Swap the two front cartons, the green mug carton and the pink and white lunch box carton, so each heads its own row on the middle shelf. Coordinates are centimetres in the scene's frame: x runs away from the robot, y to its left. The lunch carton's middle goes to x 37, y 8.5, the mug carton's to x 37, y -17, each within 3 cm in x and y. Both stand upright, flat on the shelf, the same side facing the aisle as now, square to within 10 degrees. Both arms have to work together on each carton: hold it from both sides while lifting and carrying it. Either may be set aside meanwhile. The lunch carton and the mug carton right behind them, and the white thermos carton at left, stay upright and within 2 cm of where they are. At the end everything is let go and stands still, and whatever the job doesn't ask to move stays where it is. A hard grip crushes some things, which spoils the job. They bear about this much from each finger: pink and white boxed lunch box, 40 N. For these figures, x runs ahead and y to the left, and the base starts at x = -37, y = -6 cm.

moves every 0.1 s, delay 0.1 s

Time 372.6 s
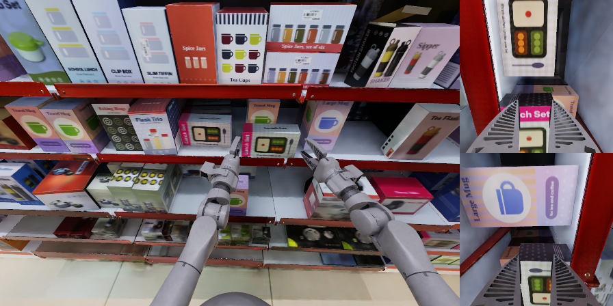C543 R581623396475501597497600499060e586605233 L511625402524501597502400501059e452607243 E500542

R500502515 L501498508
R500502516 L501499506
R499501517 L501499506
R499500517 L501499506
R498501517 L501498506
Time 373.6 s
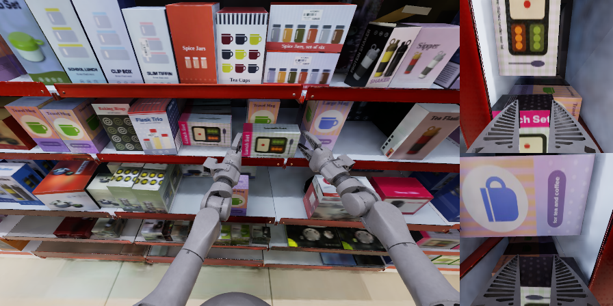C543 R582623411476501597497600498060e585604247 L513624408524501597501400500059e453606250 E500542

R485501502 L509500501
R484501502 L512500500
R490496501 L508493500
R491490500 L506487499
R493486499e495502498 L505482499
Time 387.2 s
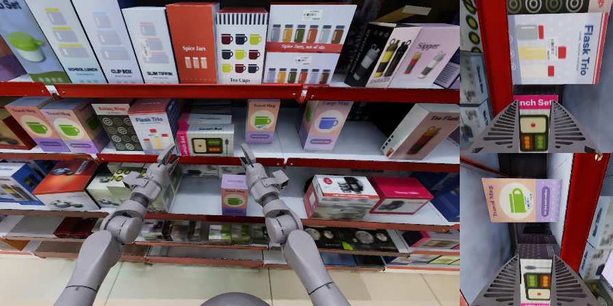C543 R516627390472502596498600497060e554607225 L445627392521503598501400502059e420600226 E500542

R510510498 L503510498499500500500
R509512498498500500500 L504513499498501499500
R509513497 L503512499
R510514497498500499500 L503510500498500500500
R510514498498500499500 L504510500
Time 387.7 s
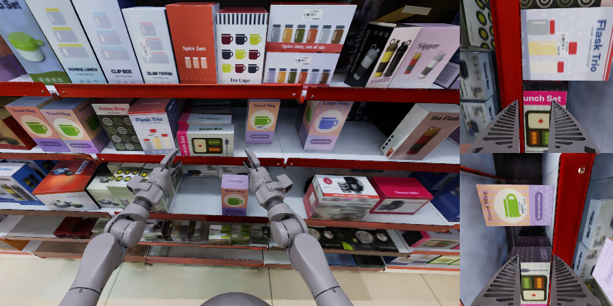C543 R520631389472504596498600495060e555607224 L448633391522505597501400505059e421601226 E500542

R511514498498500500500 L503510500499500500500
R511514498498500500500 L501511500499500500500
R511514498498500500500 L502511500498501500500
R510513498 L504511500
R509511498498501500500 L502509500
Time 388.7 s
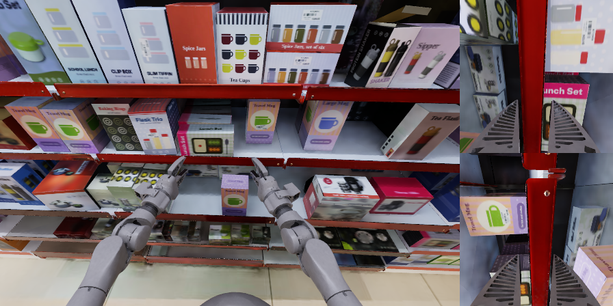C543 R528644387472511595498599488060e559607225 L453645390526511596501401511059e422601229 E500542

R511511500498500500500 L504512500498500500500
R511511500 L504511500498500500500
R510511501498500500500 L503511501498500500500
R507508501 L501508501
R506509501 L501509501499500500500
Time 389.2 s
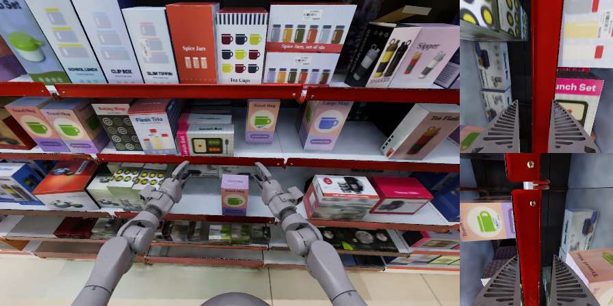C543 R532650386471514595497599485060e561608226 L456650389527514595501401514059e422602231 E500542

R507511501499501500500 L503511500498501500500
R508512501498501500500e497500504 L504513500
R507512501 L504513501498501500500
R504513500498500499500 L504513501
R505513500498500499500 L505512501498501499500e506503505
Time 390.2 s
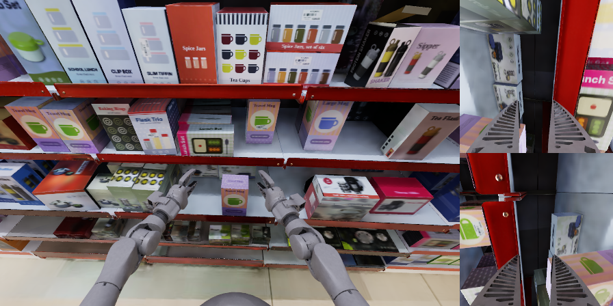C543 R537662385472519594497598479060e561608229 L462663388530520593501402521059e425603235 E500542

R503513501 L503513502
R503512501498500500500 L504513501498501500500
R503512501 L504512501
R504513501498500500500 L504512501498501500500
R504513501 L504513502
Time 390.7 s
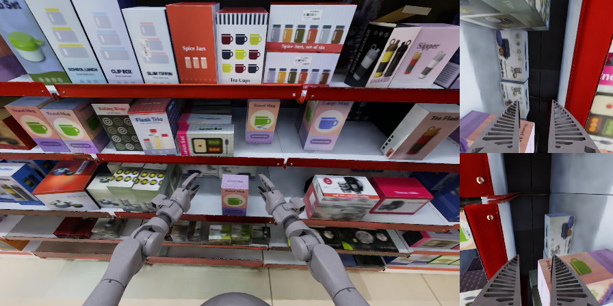C543 R537669385472522593497597476060e562608231 L464669388532523592501403524059e426603238 E500542

R503512502498500500500 L504512502498501500500
R502507502 L502507502
R502507502499501500500 L502507502
R503511501498501500500 L503511501499500500500
R503513501 L504513502498500500500
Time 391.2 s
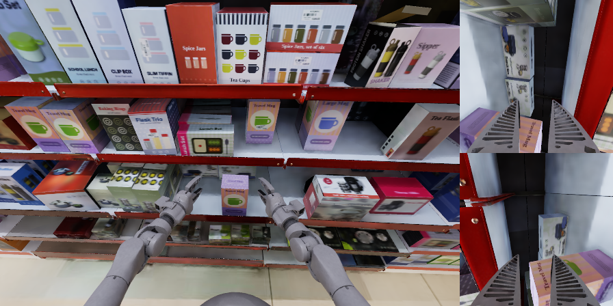C543 R538675385472526592497596472060e562608234 L467675388533526591502404527059e427603242 E500542

R503513502498500500500 L504512503498501500500
R502512502 L505512503
R501511502498500500500 L504512503498501500500
R501512501 L504512503
R500512501498500500500 L504511503498500500500
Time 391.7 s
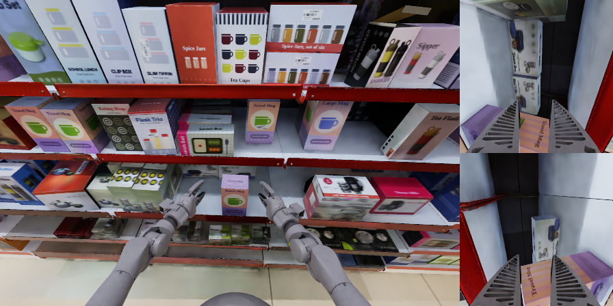C543 R540681385472528592496595470060e562608237 L470682388535529589502405530059e428603246 E500542

R500508502 L502508502
R499507502 L502507502499500500500
R500508501499500500500 L502509502
R499508501 L503508503499501500500
R499507502 L502507503
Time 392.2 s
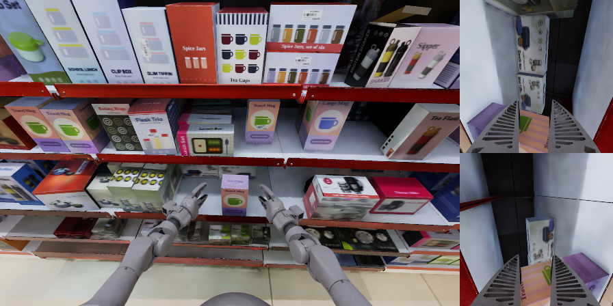C543 R540686385472531591496594467060e561608240 L472687388536531588502405532059e429602251 E500542

R499507502499499500500 L502506503
R499506502 L501506502499500500500
R500505501 L501505503
R500504501499500500500 L501505503
R500504501 L501504502
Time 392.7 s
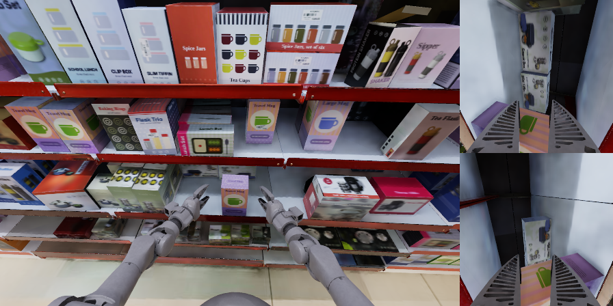C543 R540690385472532590496594465060e561607243 L474691389537533587503406534059e430601255 E500542

R500504502 L500503502499500500500
R500503502 L500503502
R499502502 L500503502
R498502501499500500500 L500503502
R498502501 L500502503
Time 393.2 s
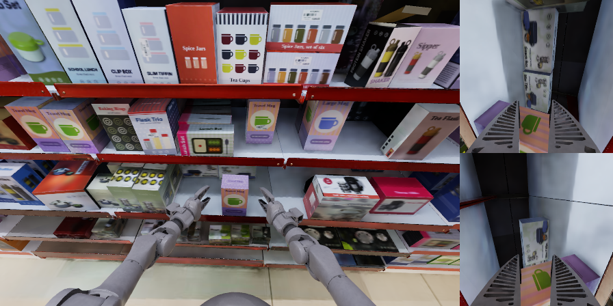C543 R541692385472534590496593464060e561607245 L475693389538534586503406535059e430601258 E500542

R499501501 L499501503
R500502501 L499501502500500500500
R500501502 L499502502
L499501502
R499500501 L499501502
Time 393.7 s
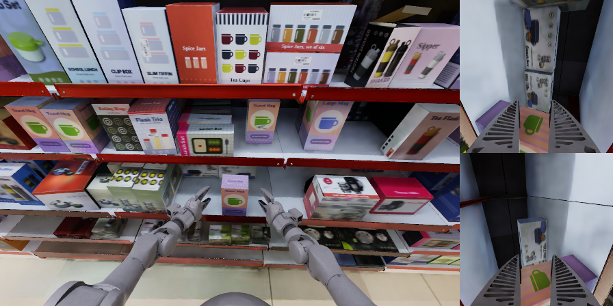C543 R541694385472534590496593464060e561607246 L475694389538534586503407536059e431600260 E500542

R499501501 L500501502
R499502501 L500501502499500500500
R498501502 L500501502
R498501502499499500500 L499500502
R498501501 L499501502
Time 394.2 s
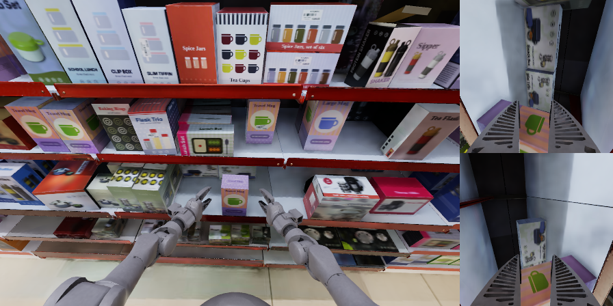C543 R541695385472534590496593463060e561607247 L476695389538535586503407537059e431600261 E500542

L500501502
R501499502 L499501502
R501500502e496499503 L498500502
R501499502 L498499502
R497499500 L498499502
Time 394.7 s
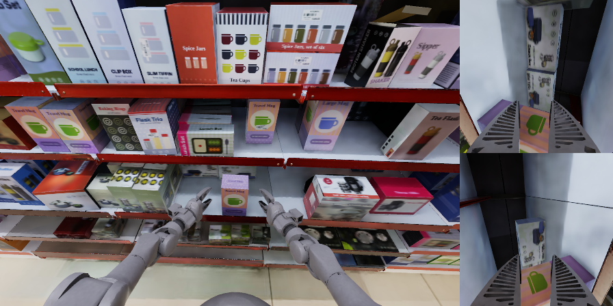C543 R541695385472535589496593463060e561606248 L476696389538535586503407537059e432599263 E500542

L498499502
L498499501
R501502499 L498500501
R501502499
hold
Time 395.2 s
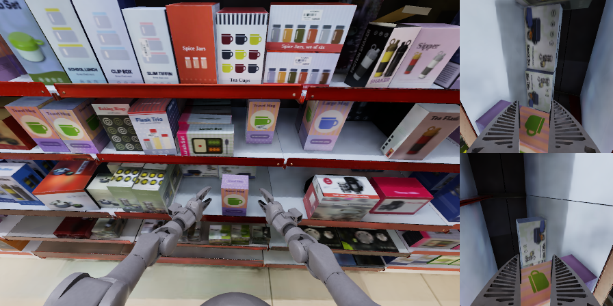C543 R541695385472535589496593463060e560606248 L476696389538535586503407536059e432599263 E500542

hold
hold
R494501500 L506499500
R488500501 L512499500
R489500501 L513502498
R488499502 L513503496
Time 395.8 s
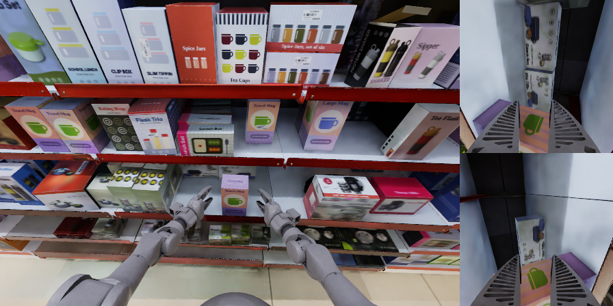C543 R538695385471535589496593463060e559606248 L478695390538534586503407536059e433600262 E500542

R486499502 L514503496
R484499502 L517502496
R485499502 L516502496
R486499502 L515502496
R488499503 L514503496
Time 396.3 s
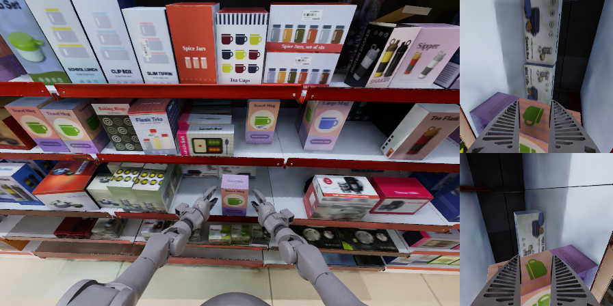C543 R531695384471535589496593462060e555606248 L486695389538534586503407536059e436601260 E500542

R489498503 L513503496
R490497503 L512503496
R490498503 L511502497
R491498503 L510502497
R490498502 L511502496
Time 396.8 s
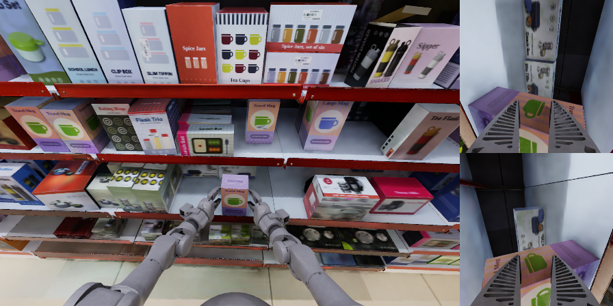C543 R527696385473535590496593462060e553605247 L489695389537534586503407536059e438602259 E500542

R491492501 L511496496
R491485501 L510490495
R491481500 L510486495
R492482499 L511486494
R492487499 L511491494
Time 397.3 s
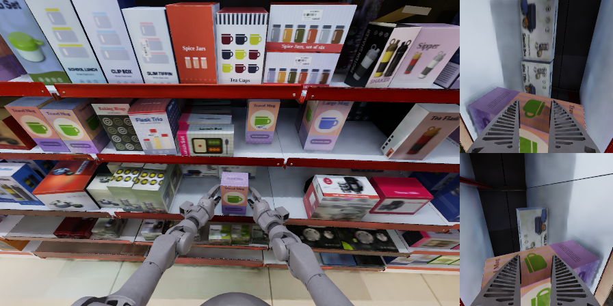C543 R527691385473536590497593462060e552606244 L489691389536535587503407536059e438604254 E500542

R492492499 L511496494
R492496500 L511500495
R492496500 L511500495
R492496500 L511500495
R492496501 L511500496
R492496501 L510500496
R492496501 L510500496
R492496501 L511500496
R492496501 L511500496
R492496501 L511500496
R492496501 L511500496
R492496501 L511500496
R492496501 L511500496
R492491497504499501500 L511495492503502499500
R492487494507498501500 L511491488506502499500
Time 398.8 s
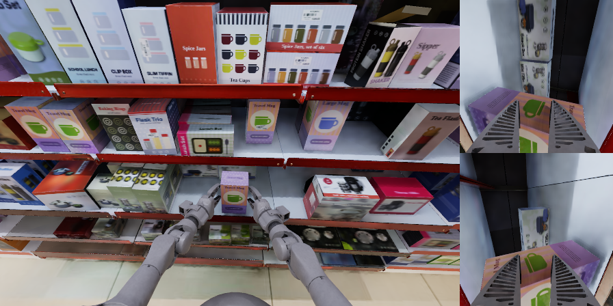C543 R527689385473535590496593463060e553606242 L489689389536534587503406535059e437604251 E500542

R492486491509497500500 L510491484507501499500
R491487490509497500500 L510491484507501499500
R491489491507497500500 L510493486506501499500
R492488493504498500500 L511492488503502499500
R492485494 L511490489
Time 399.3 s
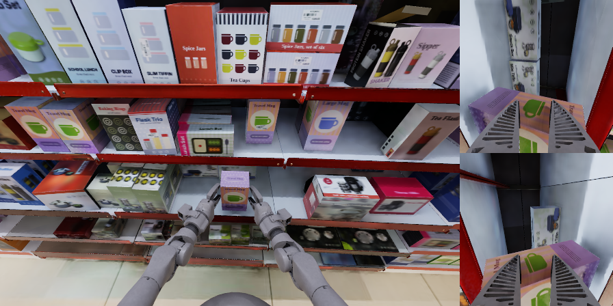C543 R527684381472523593497597475060e554607238 L489683384535523591502403523059e437605246 E500542

R492483494 L511487490
R492483494502498500500 L511488489501502499500
R493483494 L512488489
R493483494 L511488489
R492483494 L511487490
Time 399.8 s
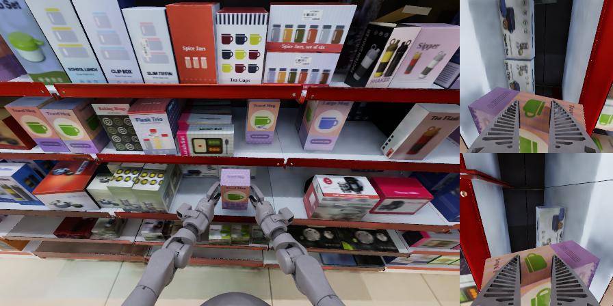C543 R528677379472522593498597476060e555607231 L489676382535521591502402522059e437606239 E500542

R493483495 L512488491
R495482497 L514487493
R496482497500498501500 L515487494498502499500
R495482497499498502500 L514486494498502499500
R494481497 L514486494
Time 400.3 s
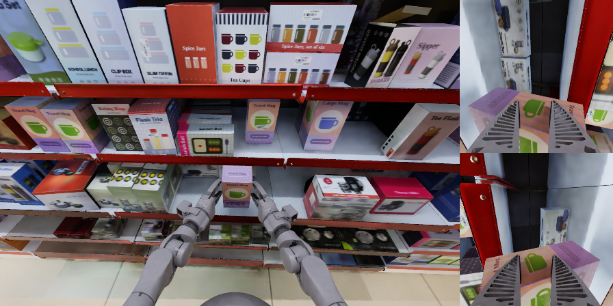C543 R530671378472523593499597476060e556607225 L491670381535522591503403523059e436606233 E500542

R494481497499498502500 L513486494498501499500
R494481497 L514486494498501499500
R494481498499498501500 L514486494498502498500
R493486498e496499495 L512491495498502498500
R494485498e496499495 L513489495e507501492
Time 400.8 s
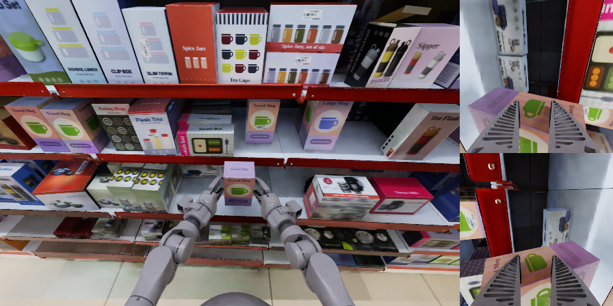C543 R532663377472526593499596473060e557607220 L493662380535525590502403526059e438606228 E500542

R494483498499498502500 L514488495498502499500e508501491
R496481499 L516486495498502499500
R496481499499499502500 L516485495498502499500
R495481498 L515485495498502499500
R495480498499498502500 L514485495
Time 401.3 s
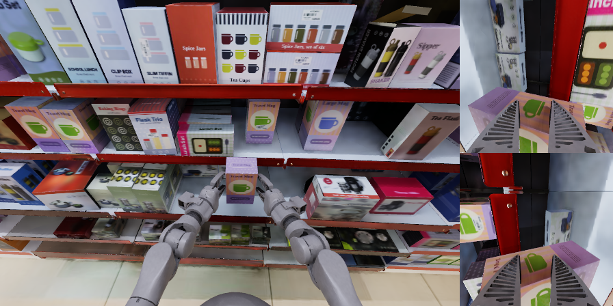C543 R534657377473528592498595470060e557606218 L495656380535528590503404529059e440607225 E500542

R495481498 L515485495498502499500
R496481499499498501500 L515485495498502499500
R494485499 L513489496
R494484499 L513489496
R495483498500498502500 L514488495498502499500
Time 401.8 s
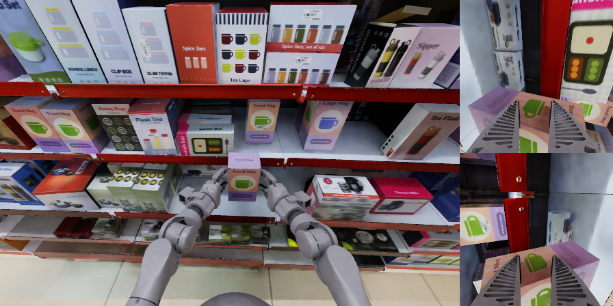C543 R536651377472530591498595468060e557606216 L497651380535529589503405530059e441607224 E500542

R496481499 L515485496498502499500
R495480499499498502500 L515485496
R495480499 L515485496499501498500
R495480499 L514485496
R495480499500498501500 L514485496498502499500
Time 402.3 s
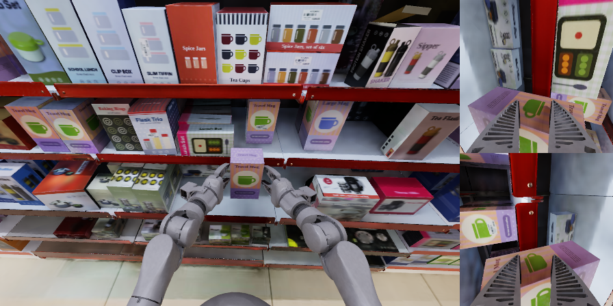C543 R538645377472532591498594466060e558606216 L500644379535531589502405532059e443607223 E500542

R495481498 L514485496
R493484499 L513489496
R493485499e496500500 L513489497e509501498
R494483499 L514488496
R495480499 L515484496
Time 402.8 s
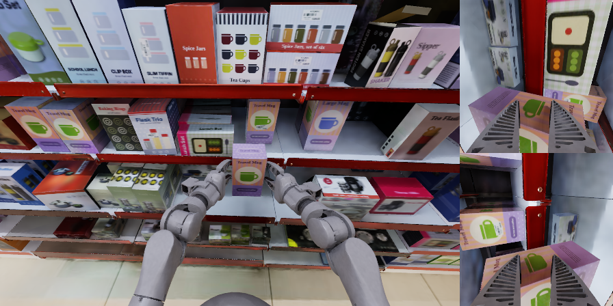C543 R540638376472533590498594465060e558606215 L502638379534533588502406534059e446607222 E500542

R495480499500498502500 L515484496
R495480499 L515484496
R495480500 L514484497
R495479500 L514484497
R494479500 L514484497499502499500
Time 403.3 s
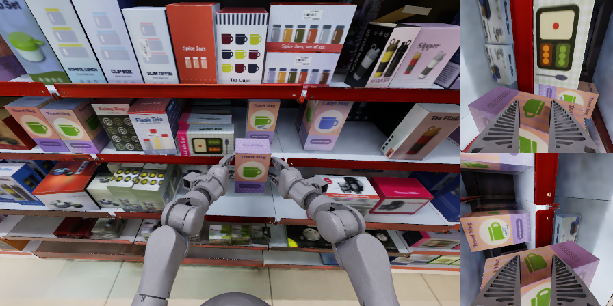C543 R543632376472534590498593464060e558606216 L505631379535533588502406534059e448607222 E500542

R493482500 L512487498
R493482501 L512486498
R494480501 L514485498
R495478501 L514483498
R495477500 L514482498
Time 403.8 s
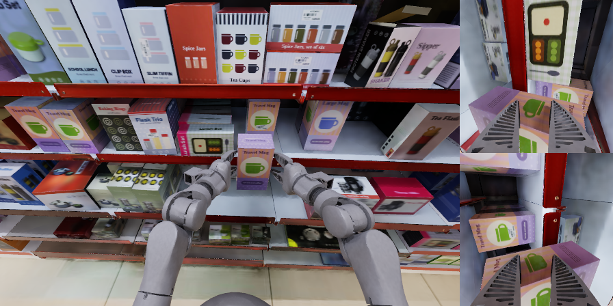C543 R545627376472534590498593464060e559606216 L507626379535534587502406535059e450607223 E500542

R494477500 L514482498
R494477501 L514482498e499501506
R494478501501498502500 L514482498e498501507
R495478500 L514483498
R494482500 L513487498
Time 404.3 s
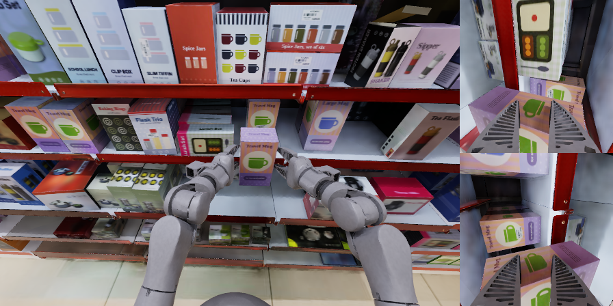C543 R548619376472535590498593463060e560606218 L509618379535534587502407535059e451608225 E500542

R494482501 L513487498
R494480501 L514485498
R496478502 L515482498
R496477501 L515482498
R496477501 L515482498e499501510
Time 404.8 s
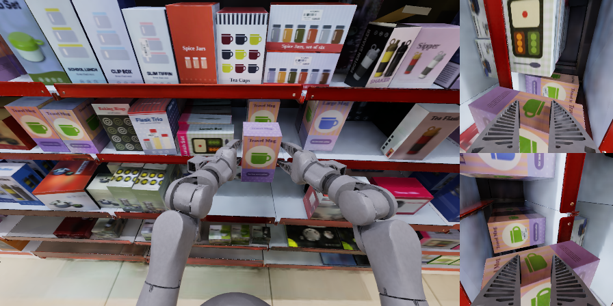C543 R550613376472535590498593463060e561607220 L511612379535534587502407535059e452608228 E500542

R495477501 L514482498e498501512
R495478501 L514482498
R495478501501498501500 L515482498
R494482501e514501506 L513487498
R494483504e517501507 L513487501
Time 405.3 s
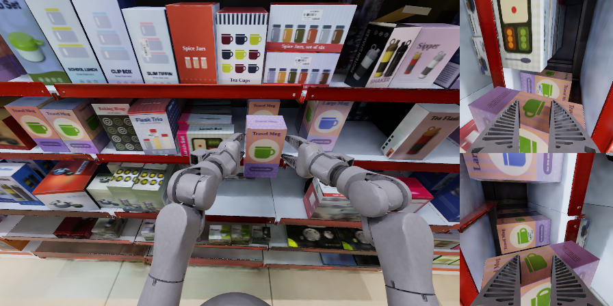C543 R552606376473535590498593463060e563607223 L514606379535534587502406535059e453608232 E500542

R494483506 L513488504
R493483506 L512488504e499500517
R493485509 L513490506499502499500e498499519
R494487512e517501515 L513492509
R494489511e520500513 L513493508
